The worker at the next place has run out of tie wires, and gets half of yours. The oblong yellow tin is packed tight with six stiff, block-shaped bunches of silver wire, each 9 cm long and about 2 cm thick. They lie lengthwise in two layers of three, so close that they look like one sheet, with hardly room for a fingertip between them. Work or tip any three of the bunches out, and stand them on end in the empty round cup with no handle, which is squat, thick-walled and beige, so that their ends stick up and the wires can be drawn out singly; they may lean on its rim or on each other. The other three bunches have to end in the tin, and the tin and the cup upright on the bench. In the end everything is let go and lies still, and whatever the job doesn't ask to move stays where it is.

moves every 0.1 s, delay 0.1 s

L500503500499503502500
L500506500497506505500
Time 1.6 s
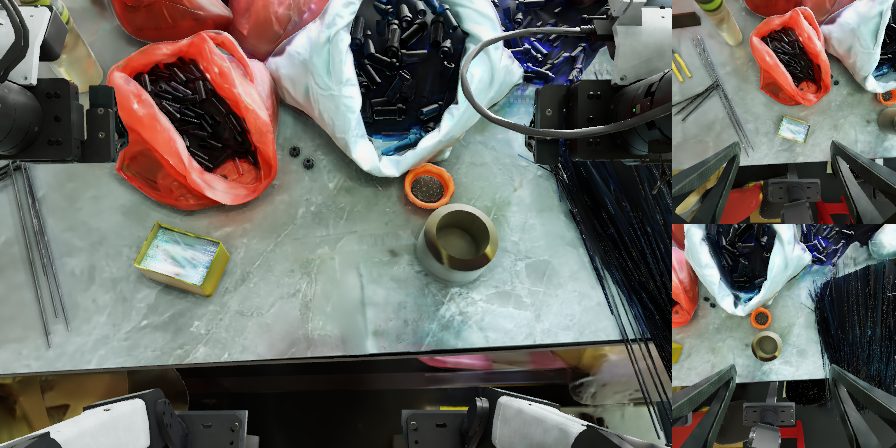C564 R563596322499589546600500502098 L435597322501589546600498501098

L500513502495510508500
L502518504493514511500
L503524505491518513500
L504526507491519515500
L504526507491520516500
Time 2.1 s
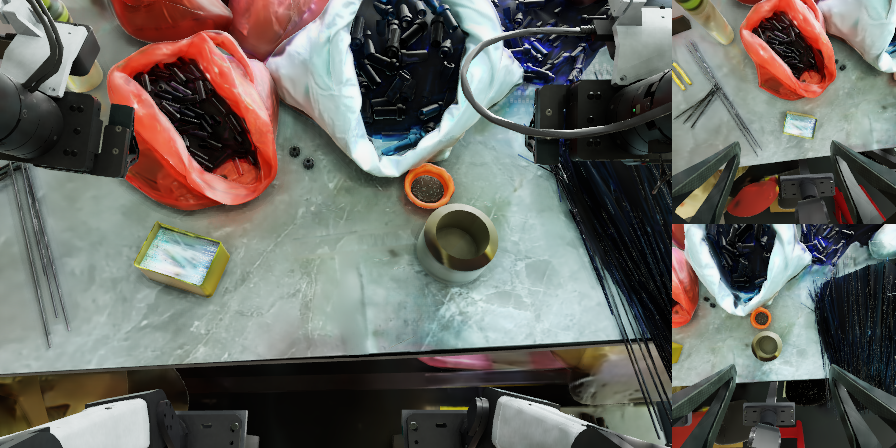C564 R563596322499589546600500502098 L437603322498592539599508487098

L505526507492521516500
L505526505491521516500
L505526502490522515500
L505525501490522515500
L504524500490522514500
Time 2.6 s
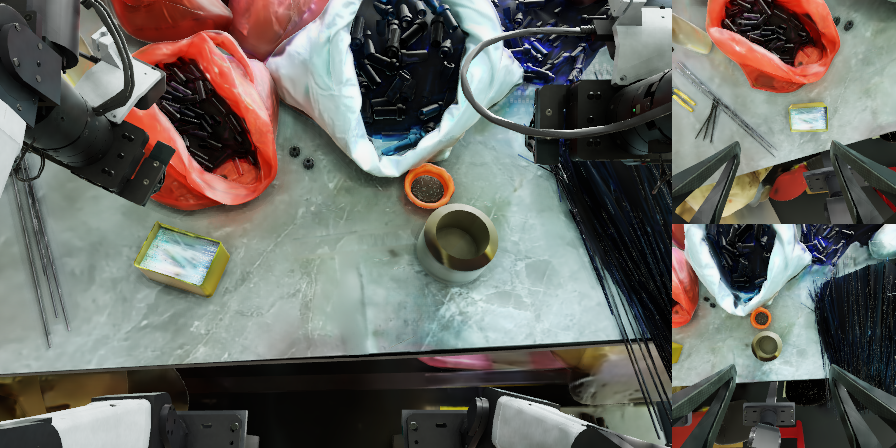C564 R563596322499589546600500502098 L440614323491595529589521459098

L504524500490522515500
L504523501491521515500
L505524500491522515500
L505523499491522515500
L504522497490522515500
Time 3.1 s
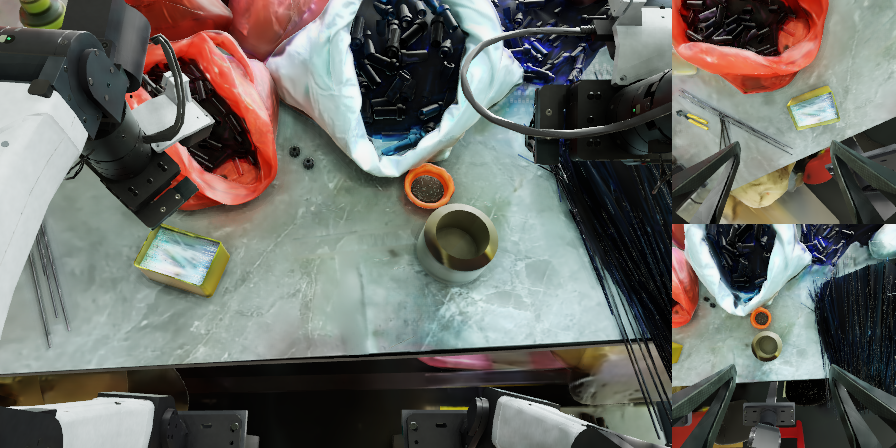C564 R563596322499589546600500502098 L444623323482596521570528434098

L504522496489522514500
L503521495488522514500
L503521495488522514500
L503520495489522515500
L502519494490522515500
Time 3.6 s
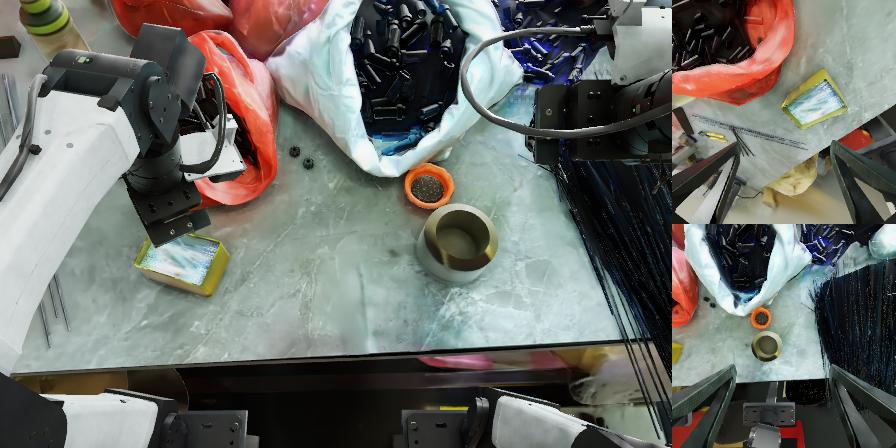C564 R563596322499589546600500502098 L446632322472595516544527415098

L502519493489522515500
L502518493489522515500
L502518492488523515500
L501517490487523515500
L500515490487522515500
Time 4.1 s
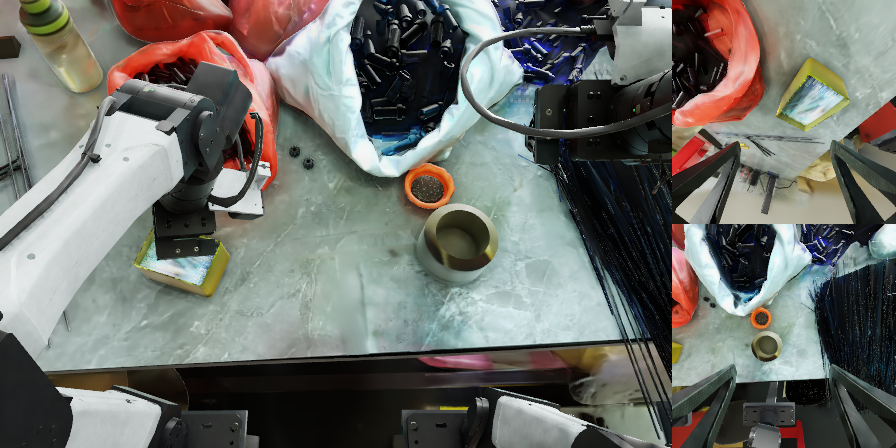C564 R563596322499589546600500502098 L449639320462591515514522403098

L499514491487522515500
L499514492488521516500
L498513492489520516500
L497509493492515513500
L497506493493511511500
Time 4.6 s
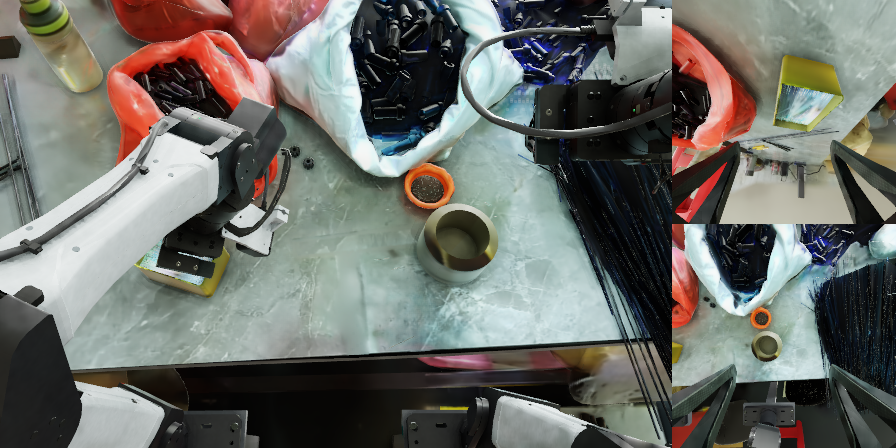C564 R563596322499589546600500502098 L451645318452586516485510402098

L497505493494508509500
L498506491493508508500
L498508490493508508500
L498508489493507508500
L498507490494506508500
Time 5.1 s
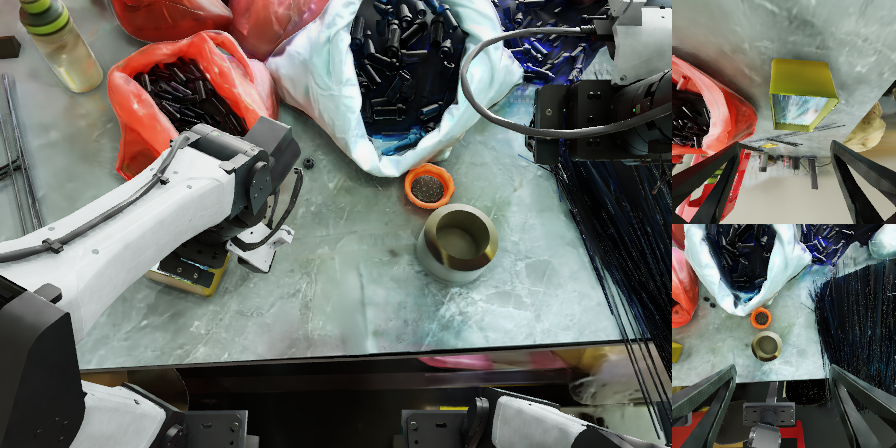C564 R563596322499589546600500502098 L452648316448583518475505403098

L497504492494504507500
L495502494495503505500
L495500494496502504500
L495500494496502504500
L494500494496501504500
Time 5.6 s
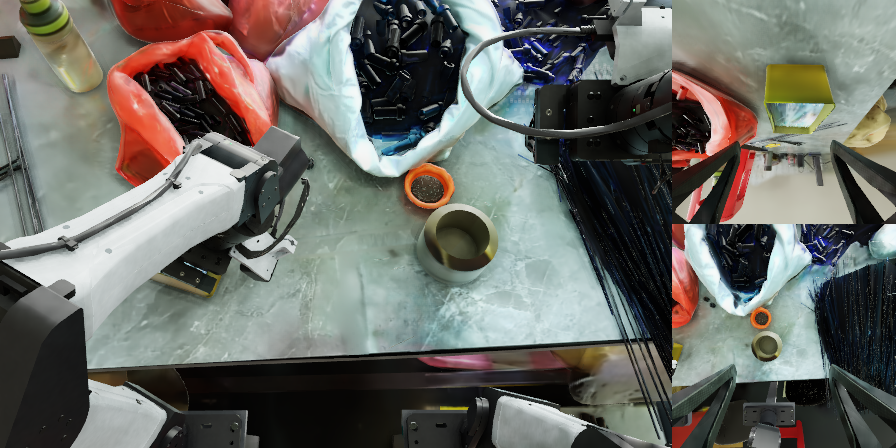C564 R563596322499589546600500502098 L452649316446582519471503404098

L495499494496501504500
L496500494497500503500
L497500495497500502500
L498500497
L499500498
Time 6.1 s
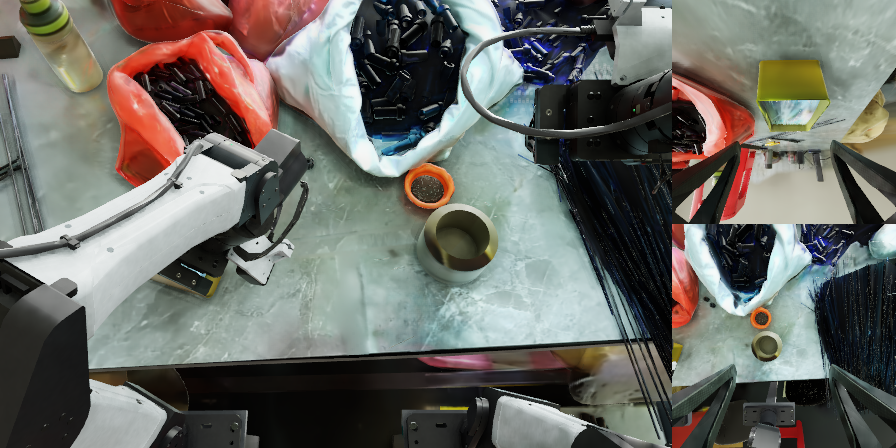C564 R563596322499589546600500502098 L451649314444581517470499405098

hold
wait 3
L502500497
L503500493500498500500
L509509498504499498500
L513518505507500496500
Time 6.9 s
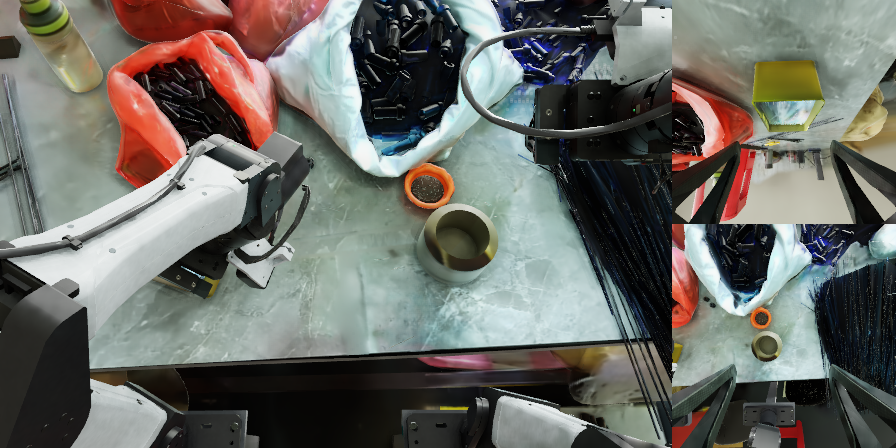C564 R563596322499589546600500502098 L451649313443581516469498405098

L510531507507500496500
L508539508506499496500
L504536504504498498500
L502530501502498498500
L503518502503498498494
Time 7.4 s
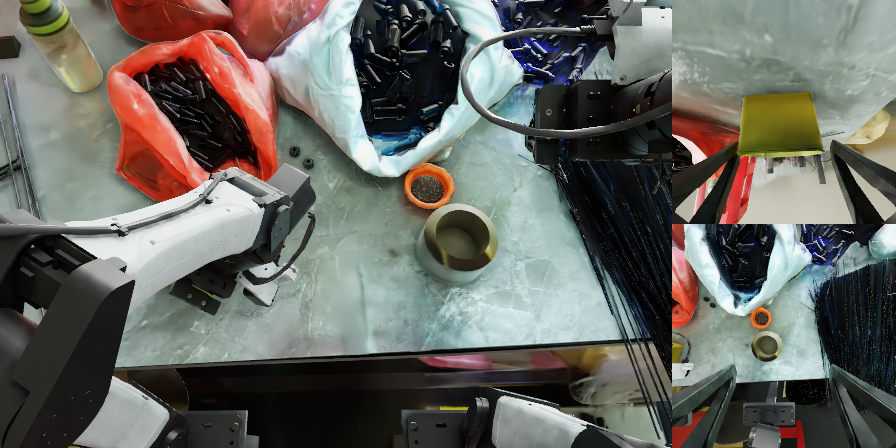C564 R563596322499589546600500502098 L452661311443580516468496405098

L503510503503499498494
L503505504503499498500
L503503504503499498500
L503502504503499498460
L503502503503499498460
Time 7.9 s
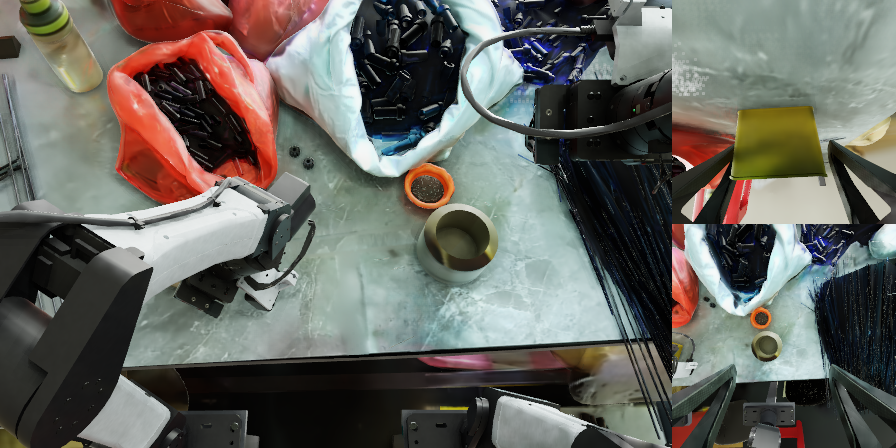C564 R563596322499589546600500502098 L452665311443580516468496405083

L502502501501499499460
L501502501501499499460
L502502501501499499460
L502502501
L499491493496499499490
L496481484490500499490
L501466484487500491490
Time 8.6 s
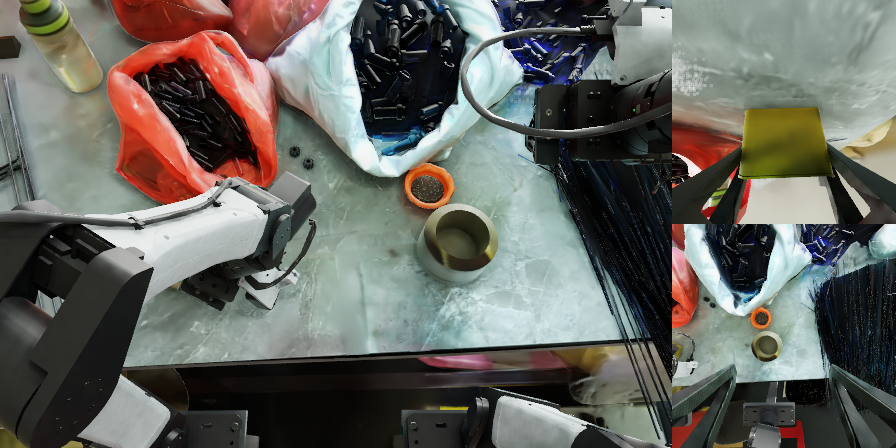C564 R563596322499589546600500502098 L452665311443580516468497405074

L507451484485501483490
L510444492490496479490
L510442499496492480490
L512450504498488483490
L515457506498485483490
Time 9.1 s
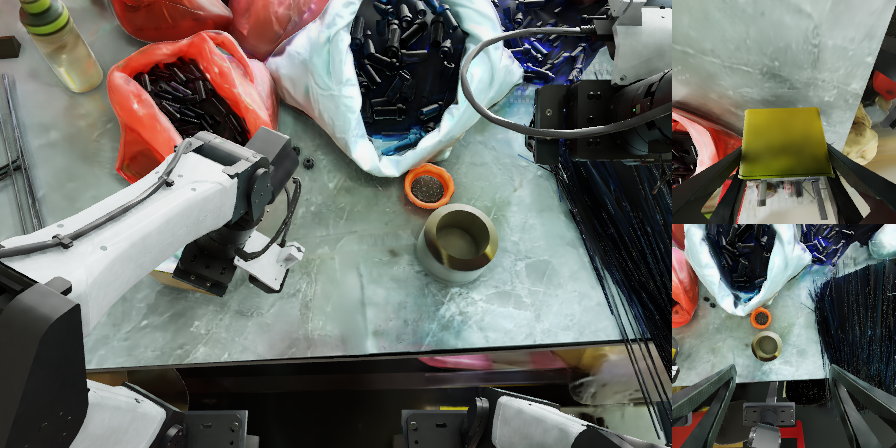C564 R563596322499589546600500502098 L458653310464593504474494404074

L519462507498482483490
L523467509498480483490
L526470511499479482490
L527470511500478481490
L528469513502478480490
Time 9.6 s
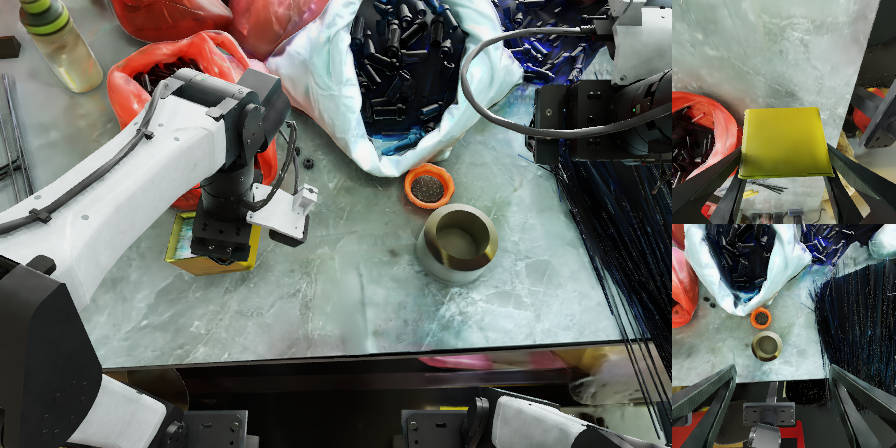C564 R563596322499589546600500502098 L467644315484599497492495400074

L529468514503478480490
L531469516505478479490
L532469519506478478490
L533471522508479476490
L535471527511479475490
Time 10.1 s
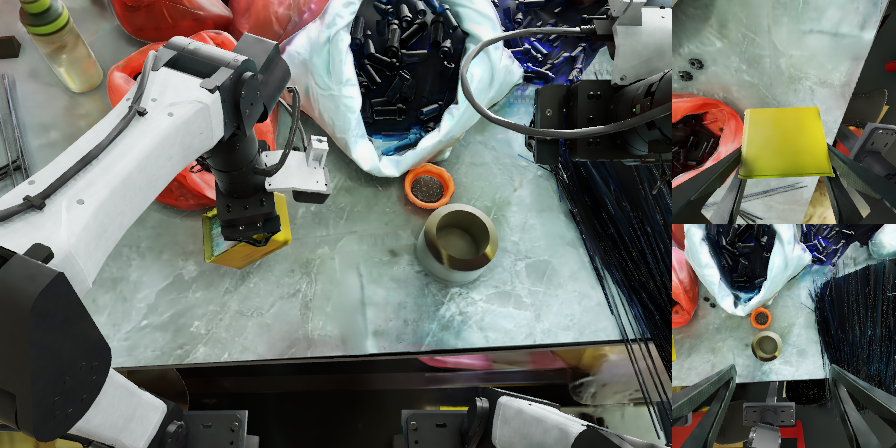C564 R563596322499589546600500502098 L477639319506600496517495402074

L536471531514480473490
L536471532517481472490
L535472529518481472490
L535469529520481471490
L537463531523482470490
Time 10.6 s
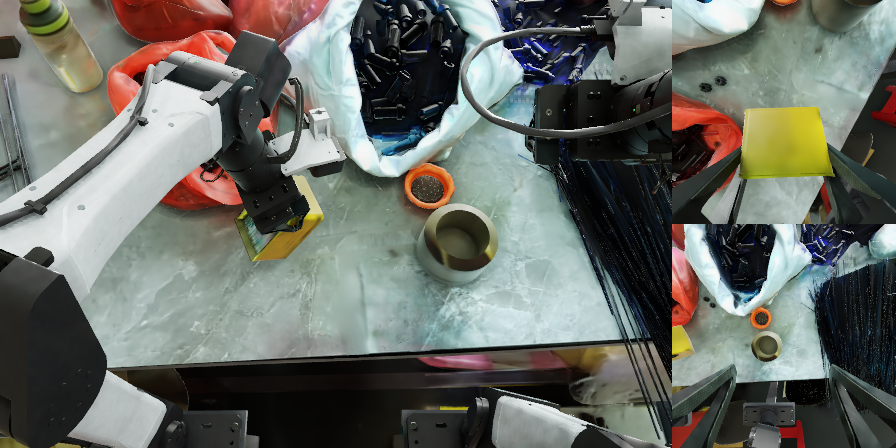C564 R563596322499589546600500502098 L487641325527596507543495410074

L539459535526482469490
L542456536529483469490
L543452538531484468490
L543450539534485468490
L536446539531489472490
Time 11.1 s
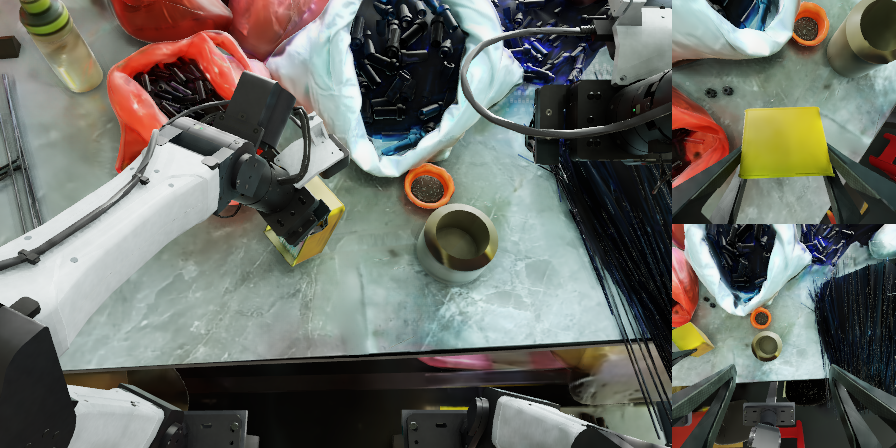C564 R563596322499589546600500502098 L493645327538589524561495421074

L528440538528494477490
L522435538526497481490
L520435535526499484490
L526440533529496480490
L527456527531496478490
